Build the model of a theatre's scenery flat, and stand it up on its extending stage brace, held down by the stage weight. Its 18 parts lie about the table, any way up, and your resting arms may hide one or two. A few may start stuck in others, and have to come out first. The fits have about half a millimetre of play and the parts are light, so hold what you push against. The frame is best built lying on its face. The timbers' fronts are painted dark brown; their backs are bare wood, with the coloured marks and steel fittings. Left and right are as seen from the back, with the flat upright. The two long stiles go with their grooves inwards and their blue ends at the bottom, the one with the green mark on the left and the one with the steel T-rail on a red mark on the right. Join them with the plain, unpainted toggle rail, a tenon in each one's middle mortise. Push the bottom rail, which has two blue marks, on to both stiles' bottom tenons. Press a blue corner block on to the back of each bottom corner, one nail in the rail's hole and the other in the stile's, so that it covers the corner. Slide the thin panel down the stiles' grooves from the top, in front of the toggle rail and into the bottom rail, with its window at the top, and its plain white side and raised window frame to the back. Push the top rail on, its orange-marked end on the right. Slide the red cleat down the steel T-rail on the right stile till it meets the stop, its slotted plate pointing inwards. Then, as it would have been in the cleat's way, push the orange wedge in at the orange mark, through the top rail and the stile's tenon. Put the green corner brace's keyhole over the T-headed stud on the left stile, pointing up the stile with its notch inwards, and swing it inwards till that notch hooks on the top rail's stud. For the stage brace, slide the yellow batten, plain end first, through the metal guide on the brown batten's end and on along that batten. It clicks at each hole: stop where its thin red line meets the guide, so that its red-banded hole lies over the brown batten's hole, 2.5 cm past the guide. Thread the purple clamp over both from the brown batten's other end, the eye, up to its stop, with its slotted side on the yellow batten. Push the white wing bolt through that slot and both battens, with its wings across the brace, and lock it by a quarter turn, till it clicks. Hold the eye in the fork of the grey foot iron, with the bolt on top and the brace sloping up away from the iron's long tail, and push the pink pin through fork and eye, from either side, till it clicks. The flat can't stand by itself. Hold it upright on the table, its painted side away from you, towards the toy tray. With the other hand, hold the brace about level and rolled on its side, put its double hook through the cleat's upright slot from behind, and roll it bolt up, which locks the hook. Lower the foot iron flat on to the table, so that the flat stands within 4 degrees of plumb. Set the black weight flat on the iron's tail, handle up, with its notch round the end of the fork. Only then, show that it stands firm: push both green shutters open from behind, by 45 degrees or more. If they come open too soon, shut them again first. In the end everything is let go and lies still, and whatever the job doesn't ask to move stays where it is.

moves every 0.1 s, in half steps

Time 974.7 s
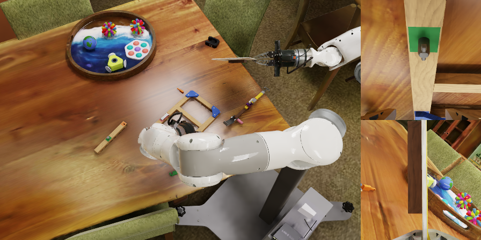C560 R573764479400508504498439579003e696695468 L515788409547571552426500567032e510677327

R492470483472498501497
R494474485478498501497
R492474483476498501497
R492476483470498500497
R494478485478498501497
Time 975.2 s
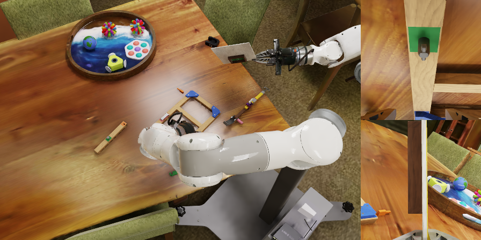C560 R571759475400509500497460592003e698693466 L515788409547571552426500567032e510677327

R494480485476498499497
R492478481466498498497
R493482487480498500497
R494486485480498500497
R492486483468500498497
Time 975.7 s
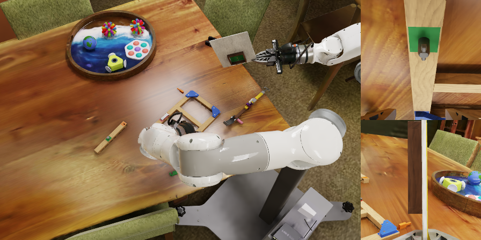C560 R570756471401510497495484599003e699692465 L515788409547571552426500567032e510677327

R491482477462500497497
R491484477462498497497
R491488477464498498497
R491492477464498496497
R489496474462498495497
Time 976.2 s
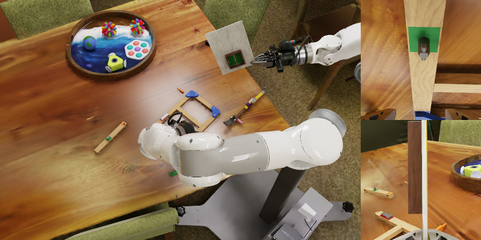C560 R567754466401512492495519598003e700691464 L515788409547571552426500567032e510677327

R489498478462498495497
R489502476464498496497
R491502477464500496497
R491506475462500495497
R491512473463498493497
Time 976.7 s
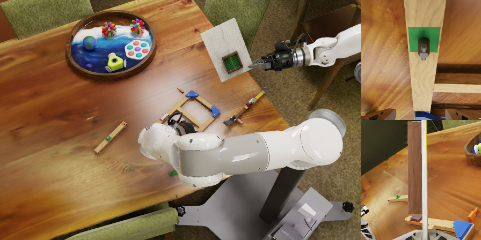C560 R565755461402513488496551586003e698692466 L515788409547571552426500567032e510677327

R493516473463498491497
R493518477463500491497
R494514481472500495497 L505494509496496500540
R497510488484500498497 L510486517492492497540
R499510492488500499497 L513480524492492497532
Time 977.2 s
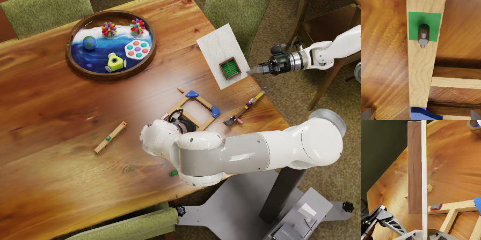C560 R563758457402514485499571571003e696694467 L516787411546572551423503564069e511675327

R499510492486498496497 L513484522492492497513
R499508492486498496497 L513484522492492497500
R499506492488500497497 L513484522490492499500
R499504494492500499497 L508488517494496499500
R499506492492500499497 L510488517496496500500
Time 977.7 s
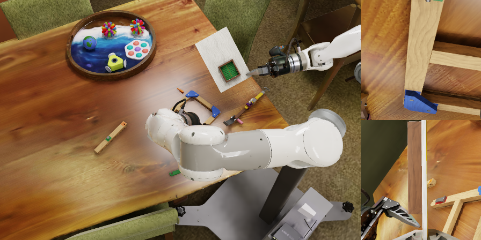C560 R563760455403515483501577564003e695695468 L519784416544575549419509558077e511672329

R499508492490500497497 L510486517492492499500
R499510492488500497497 L513480526492492497500
R497510492486500496497 L513480526492494497500
R497510490486500496497 L513482526492492499500
R499508490486500496497 L513480526494492499500
